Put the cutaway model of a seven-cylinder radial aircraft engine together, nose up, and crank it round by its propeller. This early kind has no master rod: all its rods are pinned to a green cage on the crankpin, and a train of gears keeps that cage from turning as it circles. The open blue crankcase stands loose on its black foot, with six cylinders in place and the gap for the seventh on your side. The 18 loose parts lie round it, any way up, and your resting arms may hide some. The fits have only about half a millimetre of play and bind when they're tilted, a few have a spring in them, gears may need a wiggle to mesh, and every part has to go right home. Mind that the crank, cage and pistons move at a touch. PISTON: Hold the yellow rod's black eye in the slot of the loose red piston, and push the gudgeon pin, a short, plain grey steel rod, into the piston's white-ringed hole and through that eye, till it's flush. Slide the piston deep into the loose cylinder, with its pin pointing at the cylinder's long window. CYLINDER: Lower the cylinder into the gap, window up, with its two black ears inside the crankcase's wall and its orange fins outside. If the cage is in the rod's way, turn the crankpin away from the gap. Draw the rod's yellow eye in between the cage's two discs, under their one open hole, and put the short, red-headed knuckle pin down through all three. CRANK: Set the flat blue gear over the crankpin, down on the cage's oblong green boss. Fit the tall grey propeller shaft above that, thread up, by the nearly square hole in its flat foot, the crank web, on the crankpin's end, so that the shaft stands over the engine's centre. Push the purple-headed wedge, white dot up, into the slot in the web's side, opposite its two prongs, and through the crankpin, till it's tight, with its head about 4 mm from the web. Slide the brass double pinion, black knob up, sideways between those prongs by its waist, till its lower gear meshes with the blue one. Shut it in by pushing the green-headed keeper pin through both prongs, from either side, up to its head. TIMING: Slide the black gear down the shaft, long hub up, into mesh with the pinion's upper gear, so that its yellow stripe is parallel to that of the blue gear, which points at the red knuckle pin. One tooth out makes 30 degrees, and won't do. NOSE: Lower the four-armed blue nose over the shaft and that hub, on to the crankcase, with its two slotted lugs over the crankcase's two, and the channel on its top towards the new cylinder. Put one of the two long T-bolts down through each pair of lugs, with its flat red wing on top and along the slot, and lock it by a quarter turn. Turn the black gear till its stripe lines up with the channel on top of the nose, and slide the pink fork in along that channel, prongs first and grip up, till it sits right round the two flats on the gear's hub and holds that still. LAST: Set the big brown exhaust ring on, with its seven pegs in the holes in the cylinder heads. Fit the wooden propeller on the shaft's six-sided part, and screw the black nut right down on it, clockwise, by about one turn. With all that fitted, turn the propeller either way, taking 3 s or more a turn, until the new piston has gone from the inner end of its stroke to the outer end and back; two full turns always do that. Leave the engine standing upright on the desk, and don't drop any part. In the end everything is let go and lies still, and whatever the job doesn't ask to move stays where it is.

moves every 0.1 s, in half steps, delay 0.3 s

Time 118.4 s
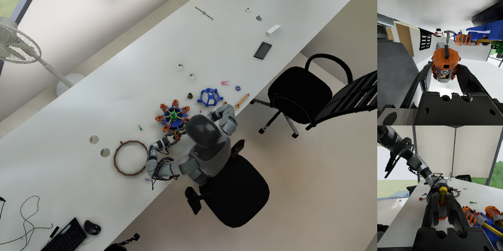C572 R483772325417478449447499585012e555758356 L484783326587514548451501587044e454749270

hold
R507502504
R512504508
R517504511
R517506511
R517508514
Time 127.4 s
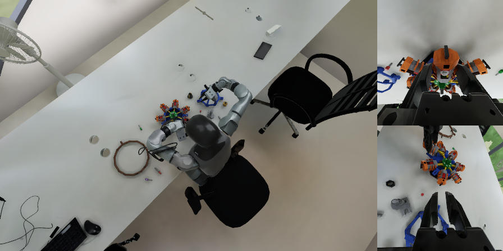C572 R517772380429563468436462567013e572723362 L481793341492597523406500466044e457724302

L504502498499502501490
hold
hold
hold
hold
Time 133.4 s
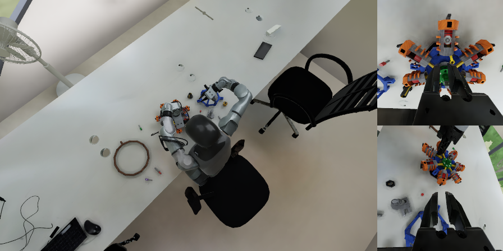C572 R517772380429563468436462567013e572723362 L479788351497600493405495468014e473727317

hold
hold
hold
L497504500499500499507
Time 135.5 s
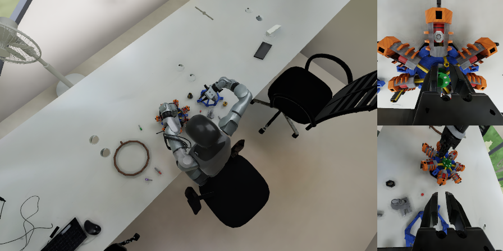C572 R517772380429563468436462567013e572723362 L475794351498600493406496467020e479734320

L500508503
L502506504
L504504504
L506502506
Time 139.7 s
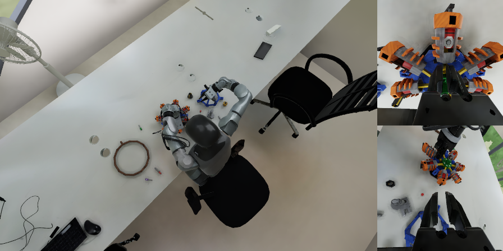C572 R517772380429563468436462567013e572723362 L477796351498600494406496466006e476730318

L502500507506502497494
L502500507
L502498504
hold
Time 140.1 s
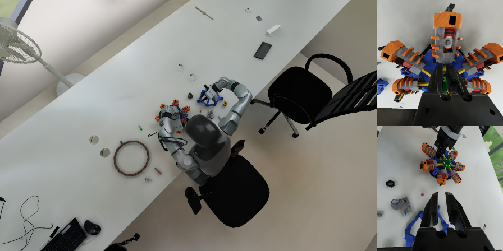C572 R517772380429563468436462567013e572723362 L478796351499600498406499466006e472727316

hold
L501500501499500504494
L501500501497500511494
L500500503496500516494
L500500500496498516494
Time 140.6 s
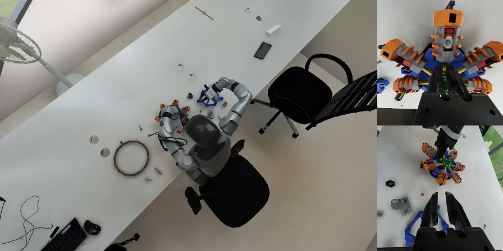C572 R517772380429563468436462567013e572723362 L478795351499600499406499467006e473727317

L501502499495498514494
L499502499495498514494
L501502499495500514494
L496500502496498516494
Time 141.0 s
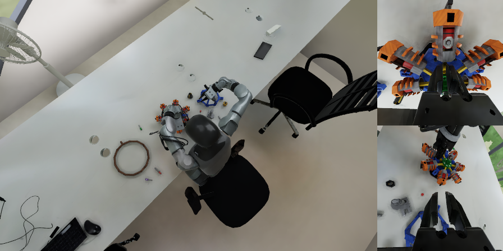C572 R517772380429563468436462567013e572723362 L478795352490599497406489467006e475727318

L497500500497498511494
hold
hold
hold
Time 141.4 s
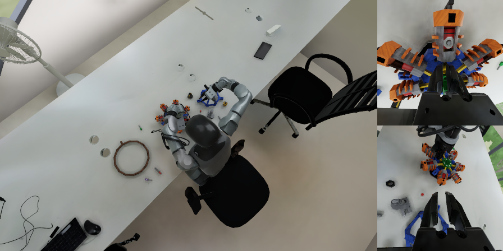C572 R517772380429563468436462567013e572723362 L478796351481598494407481468006e477728319

hold
hold
L500502497496498499494
L500500497492496500494
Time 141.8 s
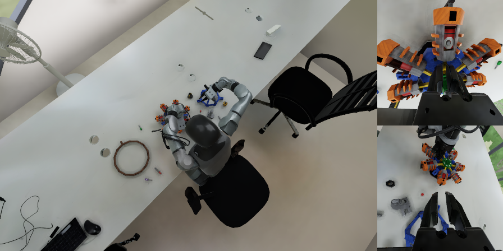C572 R517772380429563468436462567013e572723362 L478796352481598494408480467006e478728319

L499500499490496502494
L499500499490496502494
L497500497490496502494
L497498497492494500494
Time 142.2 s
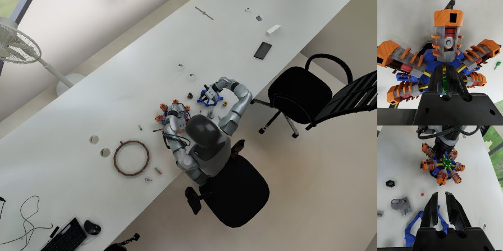C572 R517772380429563468436462567013e572723362 L478796351480597490408478467006e480730320

L497496500494496500494
L497496500
hold
hold
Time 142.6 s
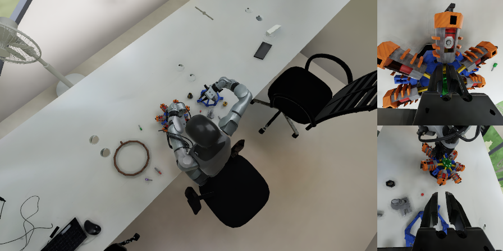C572 R517772380429563468436462567013e572723362 L478796351479597485409475467006e484736321

hold
hold
hold
hold
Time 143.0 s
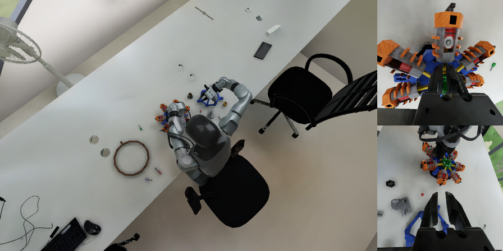C572 R517772380429563468436462567013e572723362 L478795351479597485409475466006e485737321

L500500503501500499494
L500500503
L500500506504498498494
L497500506
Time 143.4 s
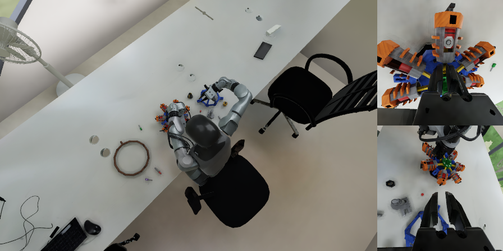C572 R517772380429563468436462567013e572723362 L478795351479597485409475466006e485737321

L496500507
L496500507
L495500509
L497500506504500501494
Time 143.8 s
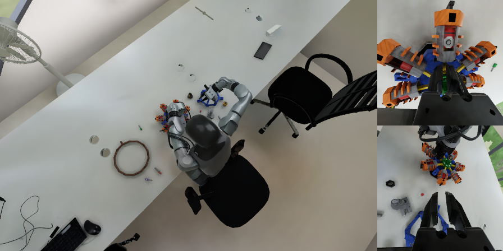C572 R517772380429563468436462567013e572723362 L478795351480597486409476465006e485737321

L497500506
hold
hold
hold
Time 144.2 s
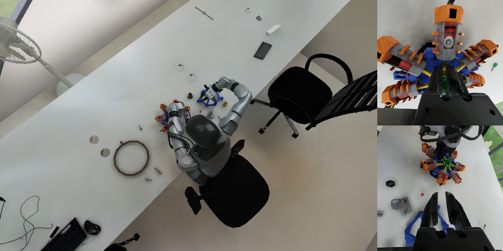C572 R517772380429563468436462567013e572723362 L477796352480597487409477465006e485737321

L499498501501500496494
L500498503501500493494
L500498503500500489494
L500498503500500489494
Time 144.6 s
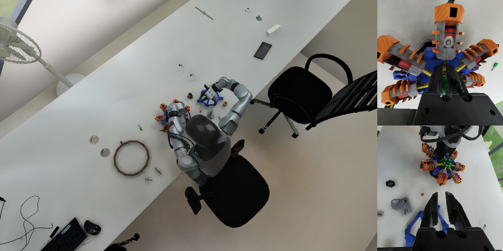C572 R517772380429563468436462567013e572723362 L477796352480597487409477465006e484737321

L500496500504500490494
L499496501503500494494
hold
hold
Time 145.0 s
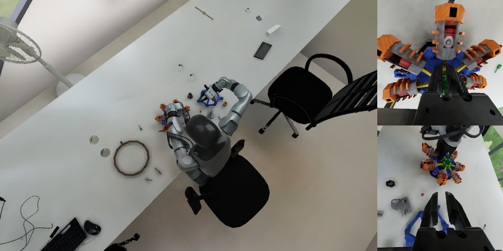C572 R517772380429563468436462567013e572723362 L477796352486598489408483464006e483737320

hold
hold
hold
hold
hold
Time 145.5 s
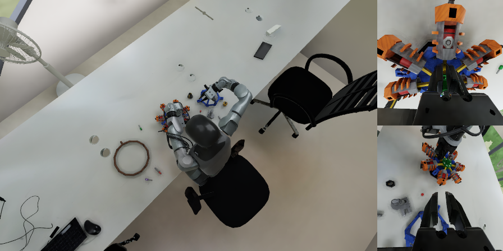C572 R517772380429563468436462567013e572723362 L477795352487599489408484464006e483736320

hold
L499500501501502499495
L499498504503504497495
L497498506
L495498509
L495500509
L496498507
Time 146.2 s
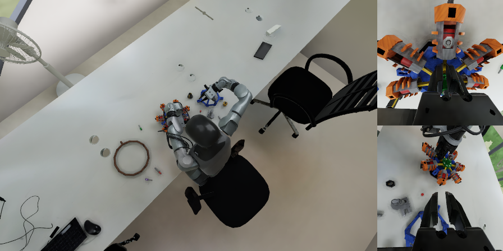C572 R517772380429563468436462567013e572723362 L478795352489599490407486466006e483736320

L496498507
L494498506
L494498506
L494498506
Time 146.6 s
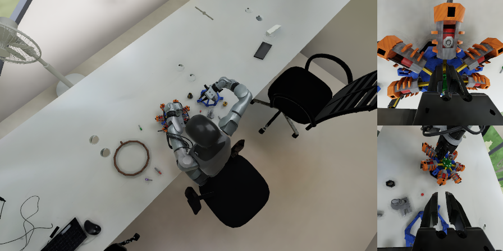C572 R517772380429563468436462567013e572723362 L478795352489599491407487466006e483736320

L496498504
L496498504
L497498503500500506495
L497498503502502510495
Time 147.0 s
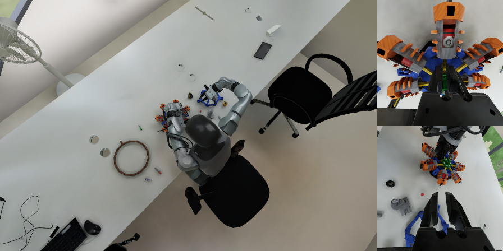C572 R517772380429563468436462567013e572723362 L478795353489599491407487466006e483736320

L496498502500504514495
L499498501502506516495
L499498501502506513495e486468500
L497500503502504510495e489476500
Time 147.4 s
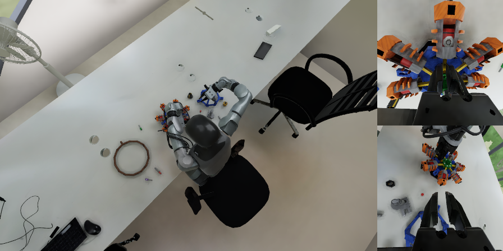C572 R517772380429563468436462567013e572723362 L477796353486599491407484466006e483735321

Le487482499
hold
hold
hold
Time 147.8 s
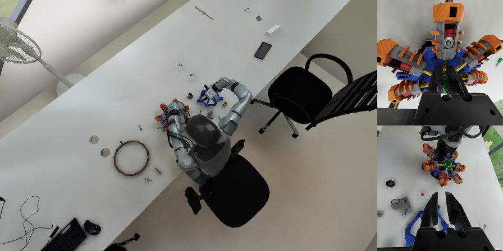C572 R517772380429563468436462567013e572723362 L477796354481598492408479468006e484733321

hold
hold
hold
hold
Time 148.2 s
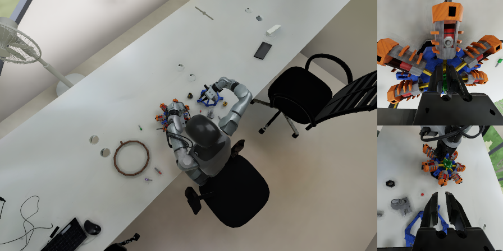C572 R517772380429563468436462567013e572723362 L477796354480598492408479469006e483733321

hold
hold
L497498500496500504495
L499498501495502509495
L499498504496500507495
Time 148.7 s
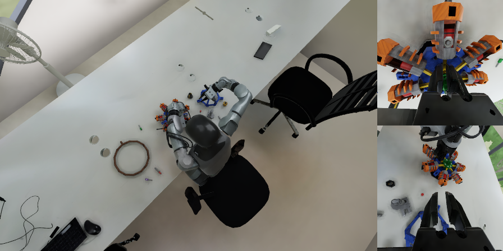C572 R517772380429563468436462567013e572723362 L477796354480598492407479469006e483733321

L497498503500500506495
hold
hold
hold
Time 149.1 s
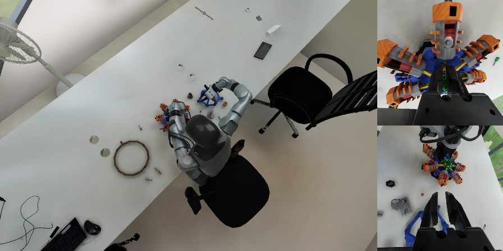C572 R517772380429563468436462567013e572723362 L477795354476597491408474470006e486736321

hold
hold
hold
hold
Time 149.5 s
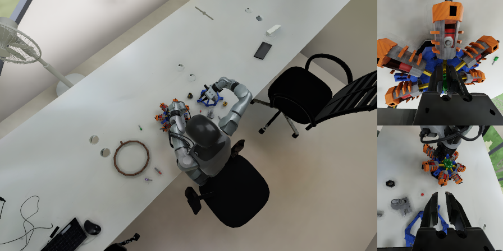C572 R517772380429563468436462567013e572723362 L477795354475596491408473470006e486736321

L501500501496500502495
L501500499497502506495
L501500499497502506495
hold
hold
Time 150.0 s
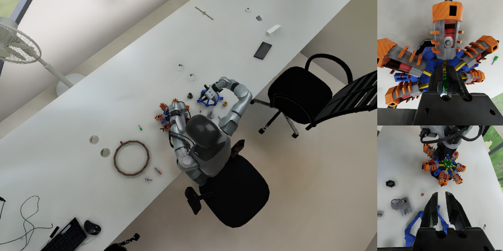C572 R517772380429563468436462567013e572723362 L477795354474596491409472470006e486736321

hold
hold
L499500499501500496495
L500502497501500490495
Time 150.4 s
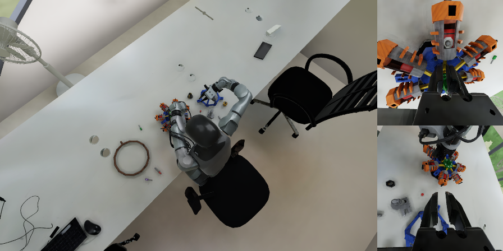C572 R517772380429563468436462567013e572723362 L477795354473596490409471471006e486736321

L501502496502502486495
L504502496504502484495
L503502494504504484495e462462494
L504504493504504484495e463464492
L504504490502502486495
L508506494504502484495
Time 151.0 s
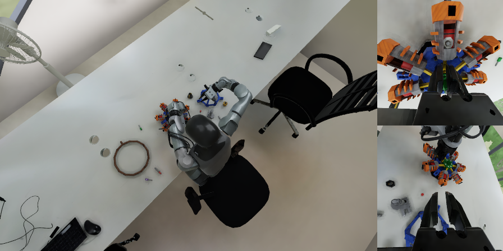C572 R517772380429563468436462567013e572723362 L477795354482598492407480470006e484734321

L508506491500498489495
L507506490498492493495
L507504490498494496495
L505504491
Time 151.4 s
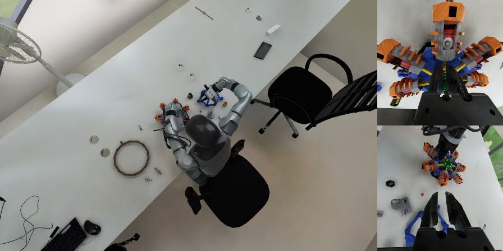C572 R517772380429563468436462567013e572723362 L477795353488599495406487469006e479730320

L507506490
L507506493
L508506491496502496495
L507504493
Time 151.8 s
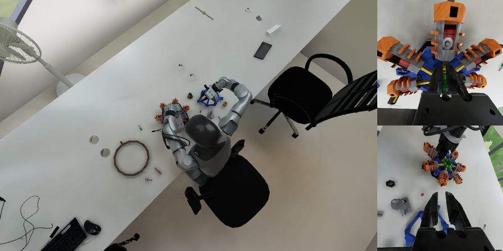C572 R517772380429563468436462567013e572723362 L476795353488599496407487465006e477729319

L507504493
L507506496
L506506497
L506504497
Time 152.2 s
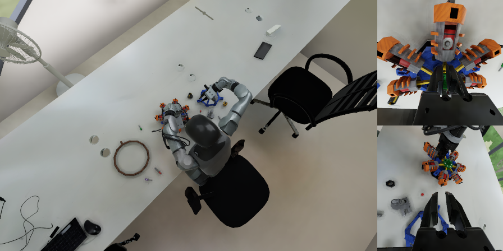C572 R517772380429563468436462567013e572723362 L476795353488599495407487466006e477729319

L506502497
L504502496
L503502497
hold
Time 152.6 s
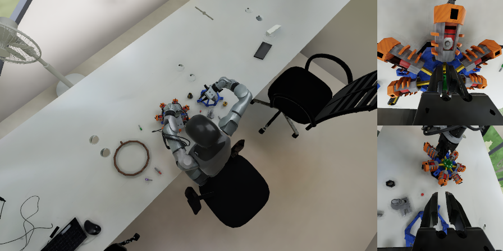C572 R517772380429563468436462567013e572723362 L476795353489599495407487466006e478729319

hold
hold
L503500500499500499514
L503500500500500500505
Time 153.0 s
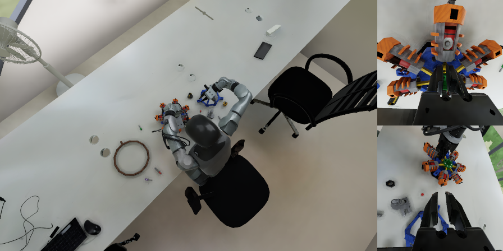C572 R517772380429563468436462567013e572723362 L476795353489599495407488465006e477729319

L501500501500500500506
L494496506
L494496506
L496496504
L496496504
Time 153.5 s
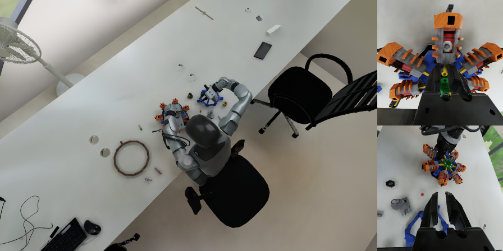C572 R517772380429563468436462567013e572723362 L477796352490599493406488467013e478729319

L497496503
L500482500
L503466500
L508454500
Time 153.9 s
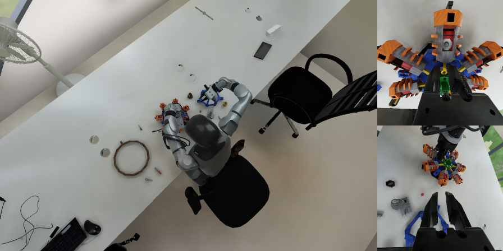C572 R517772380429563468436462567013e572723362 L477795352489599494407488466014e477728319

L514454500
L513470498
L510486498
L507498498
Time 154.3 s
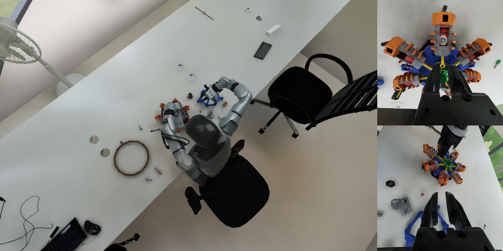C572 R517772380429563468436462567013e572723362 L477788353488599495407486466014e477725319

L504498501
L504498501
hold
L504500501
